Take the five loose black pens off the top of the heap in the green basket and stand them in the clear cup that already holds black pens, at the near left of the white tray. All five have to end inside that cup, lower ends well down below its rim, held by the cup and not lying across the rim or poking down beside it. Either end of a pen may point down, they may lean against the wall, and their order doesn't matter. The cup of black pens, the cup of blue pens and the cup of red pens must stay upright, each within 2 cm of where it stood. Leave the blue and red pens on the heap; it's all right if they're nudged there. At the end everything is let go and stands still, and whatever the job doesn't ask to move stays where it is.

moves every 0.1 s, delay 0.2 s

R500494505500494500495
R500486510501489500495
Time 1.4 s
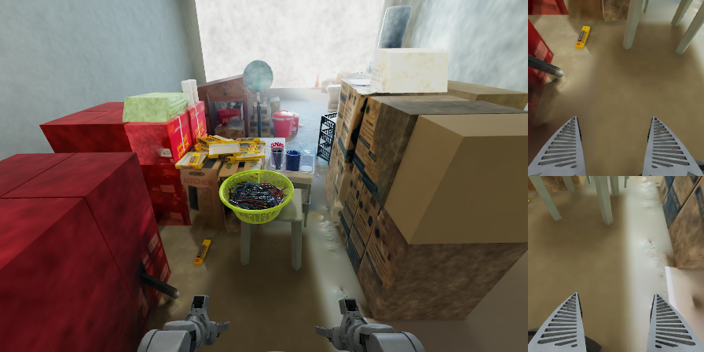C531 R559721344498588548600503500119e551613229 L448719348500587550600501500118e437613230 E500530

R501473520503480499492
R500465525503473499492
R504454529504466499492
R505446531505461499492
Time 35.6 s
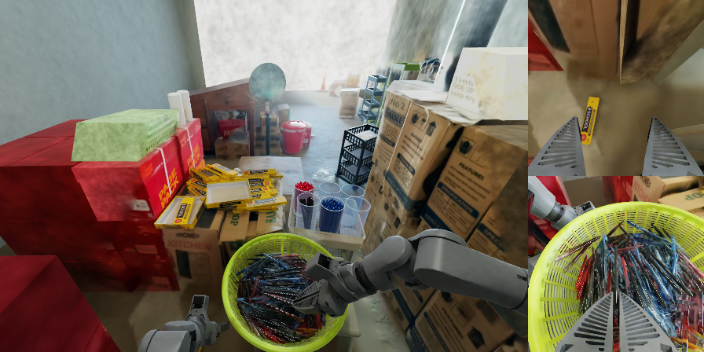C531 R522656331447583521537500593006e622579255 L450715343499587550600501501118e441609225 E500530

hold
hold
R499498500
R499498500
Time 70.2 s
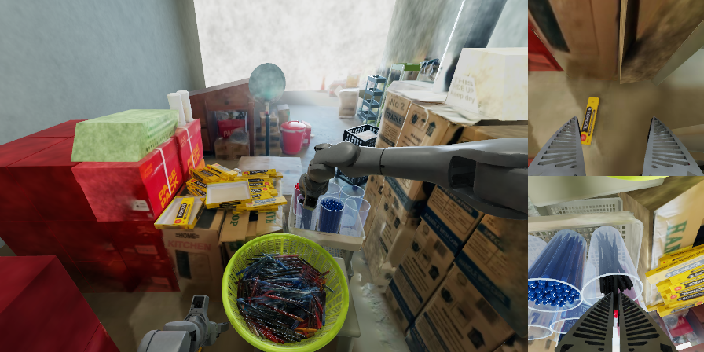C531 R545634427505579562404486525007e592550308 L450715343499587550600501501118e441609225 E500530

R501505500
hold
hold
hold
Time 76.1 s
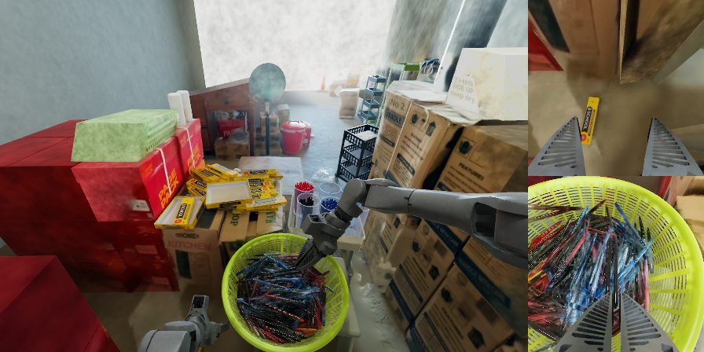C531 R529666366451587491482500598010e599566298 L450715343499587550600501501118e441609225 E500530

R500500500
hold
hold
hold
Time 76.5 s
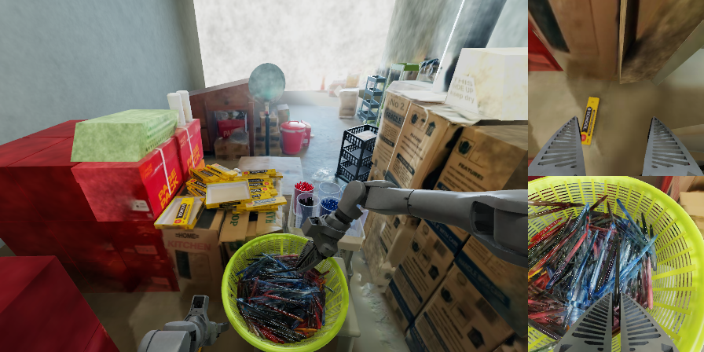C531 R530667366452587491482500598010e599565298 L450715343499587550600501501118e441609225 E500530

hold
hold
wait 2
R499499500500500500495
R499499500500500500495
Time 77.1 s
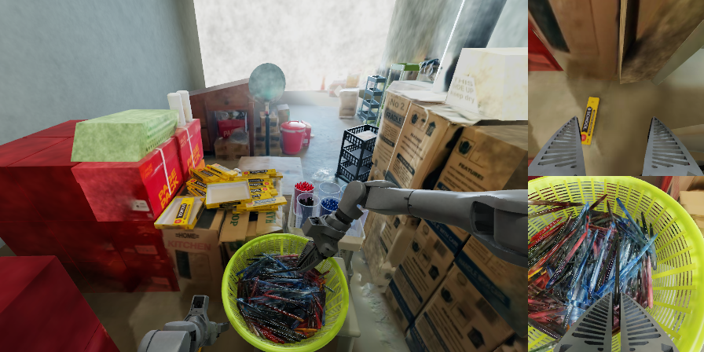C531 R530667366452587491482501598010e599565298 L450715343499587550600501501118e441609225 E500530

R499500500500500500495
R499500500500500500495
R499500500500500500495
R499500500500500500508
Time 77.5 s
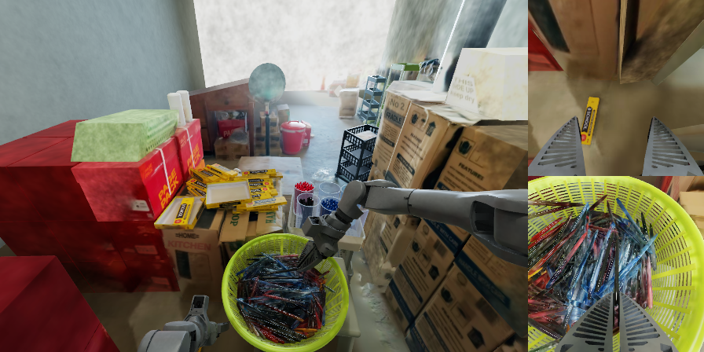C531 R530667366452587491482501598007e599565298 L450715343499587550600501501118e441609225 E500530

hold
hold
hold
R500489500
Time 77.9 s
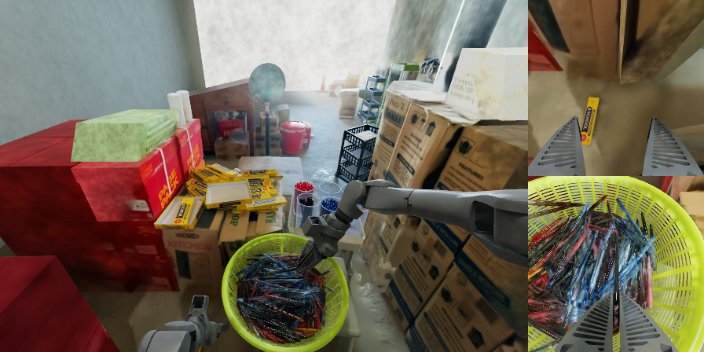C531 R530667366452587491482501598007e600565298 L450715343499587550600501501118e441609225 E500530

R500477500
R503466504
R504460508
R503473508
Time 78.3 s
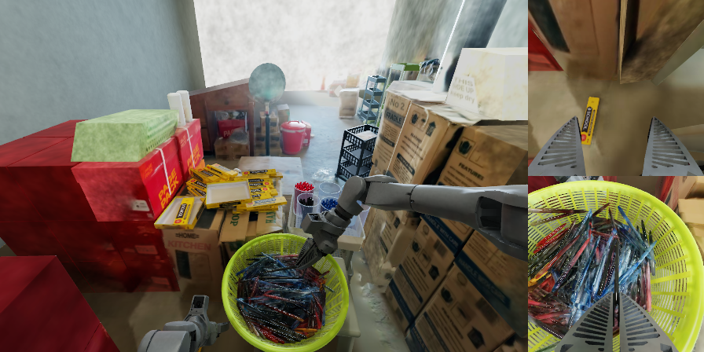C531 R529662365452587490481501598007e601563298 L450715343499587550600501501118e441609225 E500530

R501488506
R501497502
R501498502
R501498502
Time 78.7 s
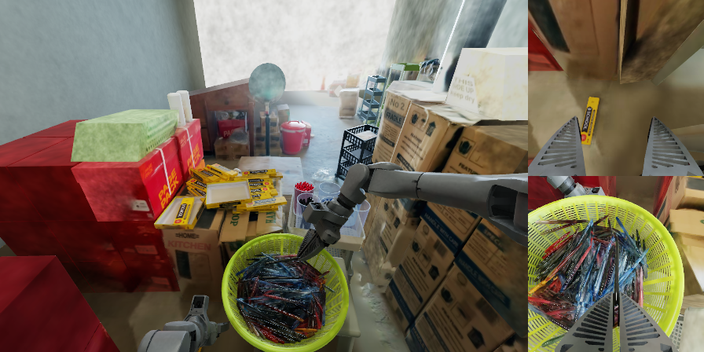C531 R530654367452587490481501598007e604558299 L450715343499587550600501501118e441609225 E500530

R500498502
R500498502
R501498502
R501498502
R500498502
R500498502
R500498502
R500498502
R502484508501500500500
R504471514502499499500
R506456524508494494500
R508447530513490489500
R509446532518485485500
R510452531520482482500
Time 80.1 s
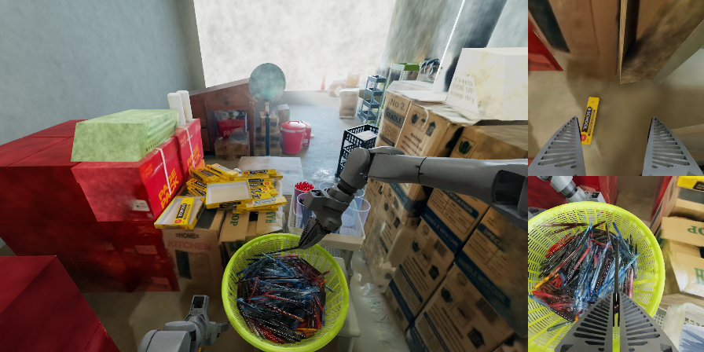C531 R532641373457590494476496597007e604552301 L450715343499587550600501501118e441609225 E500530

R508455530520481482500e497458509
R508455531520481483500e497458507
R507453536522480483500
R506455536521479483500
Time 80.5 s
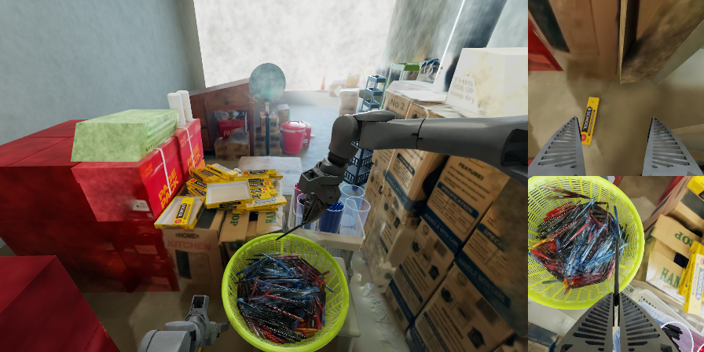C531 R536624384479597510452481585007e603538305 L450715343499587550600501501118e441609225 E500530

R507460534519479483500
R508462535519479483500
R508464537519479483500e498471499
R509466538518479482500e498472498
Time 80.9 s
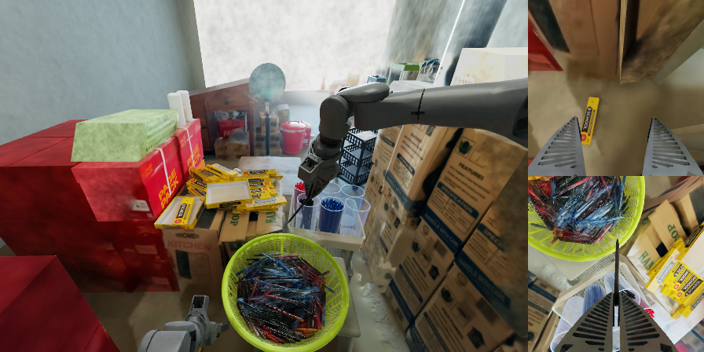C531 R540607398496594535425474561007e602526306 L450715343499587550600501501118e441609225 E500530

R509465544518480483500
R510471547517481484500
R513488544512486487500
R511501540507491491500
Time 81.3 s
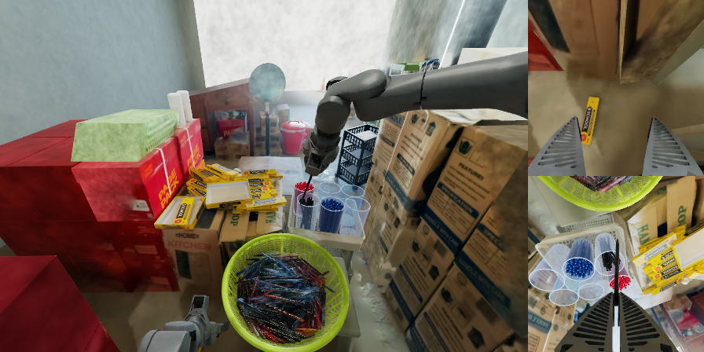C531 R544594415504581558407482532007e601518306 L450715343499587550600501501118e441609225 E500530

R507519527503495495500
R504534514501497497500
R500546503
R498552498
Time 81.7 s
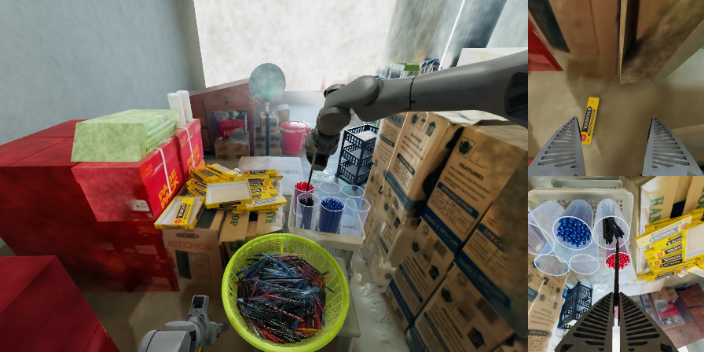C531 R547595429505574567402489519007e597520308 L450715343499587550600501501118e441609225 E500530

R497556495
R496557494
R495555494e494534501
R497553495e493535501
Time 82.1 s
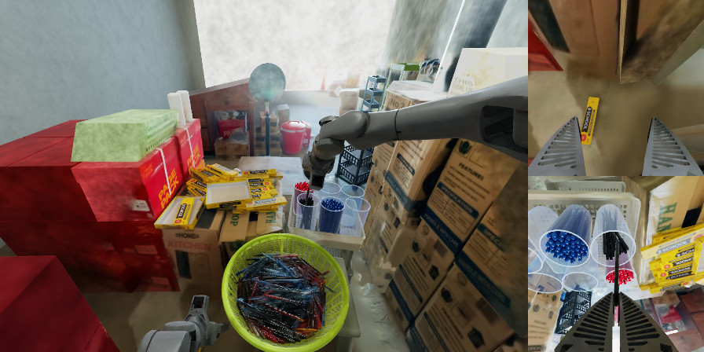C531 R547613429505574567402490519007e596528309 L450715343499587550600501501118e441609225 E500530

R497546495
R497537496
R498526498
R500521498
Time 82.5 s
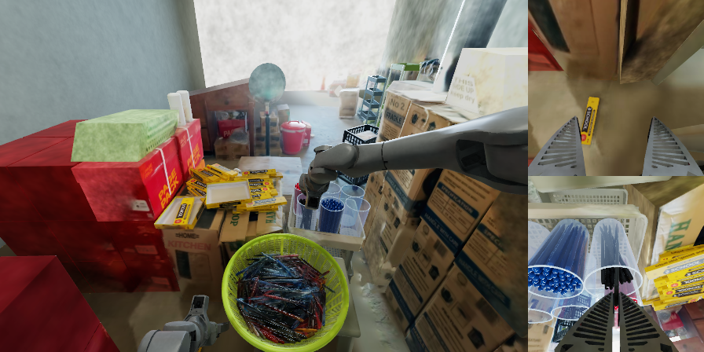C531 R545631428505574567402490519007e594539310 L450715343499587550600501501118e441609225 E500530

R500512499
R501506499
R501503500
R502503500
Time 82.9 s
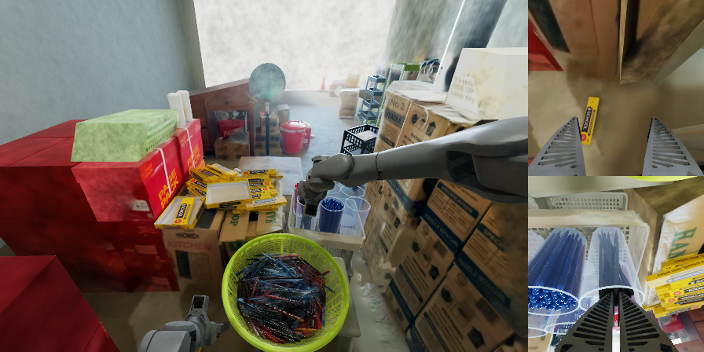C531 R544637427505575566402490519007e592542310 L450715343499587550600501501118e441609225 E500530

R502503500
R502503500
R502503500
R502503500
R501502500
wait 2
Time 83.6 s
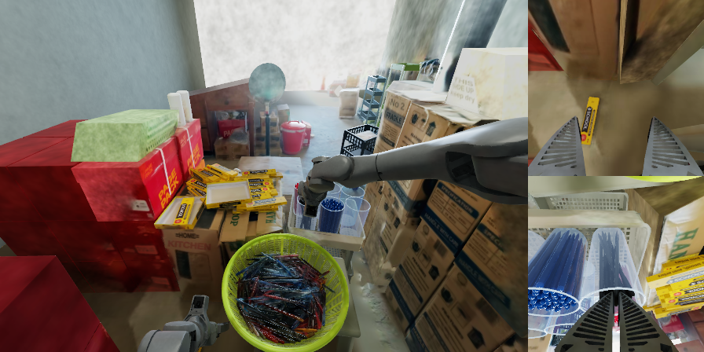C531 R544637427505575566402490519007e592543310 L450715343499587550600501501118e441609225 E500530

hold
hold
R500500500500500500514
R500500500500500500508
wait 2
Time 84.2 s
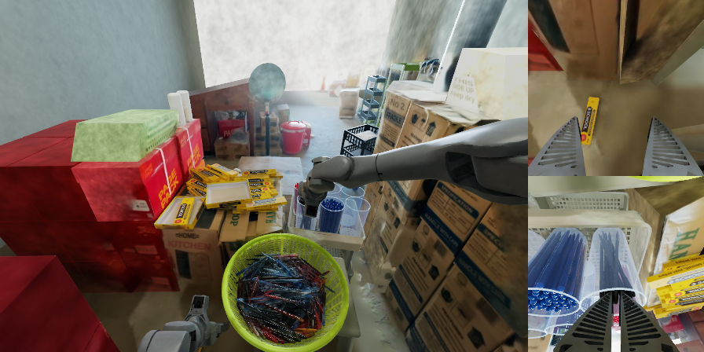C531 R545637427506574566402491519013e592543310 L450715343499587550600501501118e441609225 E500530

hold
hold
R499490495
R499480489
R498466477498502502507
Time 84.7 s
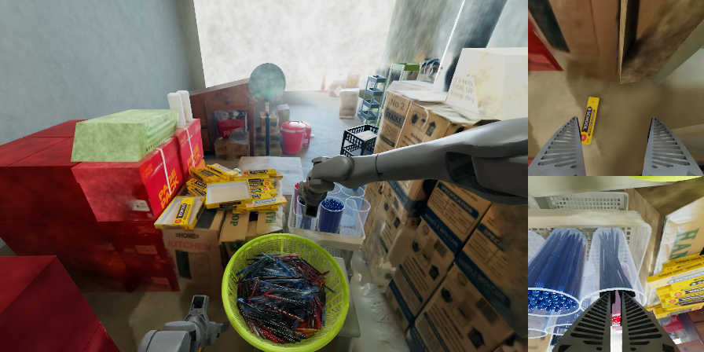C531 R544637427505575566402491518015e593542309 L450715343499587550600501501118e441609225 E500530

R497458467496504504507
R494463460491510510505
R493472455486515514500
R494486457483517516500
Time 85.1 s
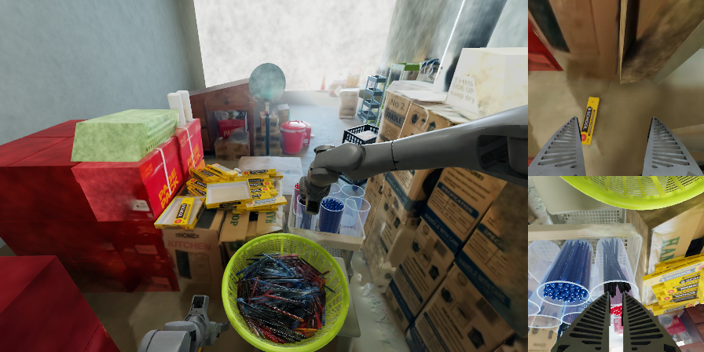C531 R543627415506578562403489523020e599535307 L450715343499587550600501501118e441609225 E500530

R494495462483517517500
R495505465483519517500
R496511465483520517500
R496515466483520517500
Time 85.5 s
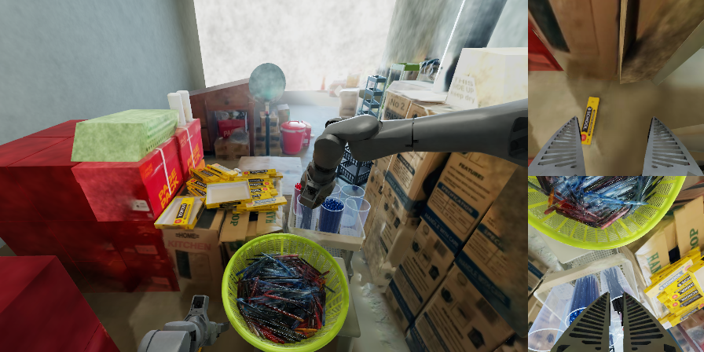C531 R540622398499591541416477549020e604533305 L450715343499587550600501501118e441609225 E500530

R497517467483519517500
R497521468483520517500
R497523469483521517500
R497524471483521518495
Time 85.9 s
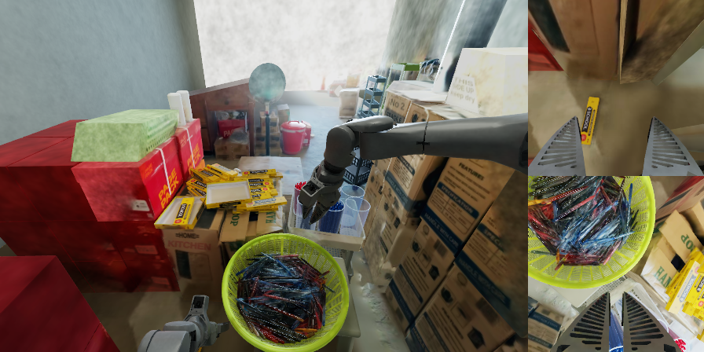C531 R538628384484597521439474575020e607537302 L450715343499587550600501501118e441609225 E500530

R497525472484521518495
R498527473484521517495
R498529474484522517500
R498534474486520516500
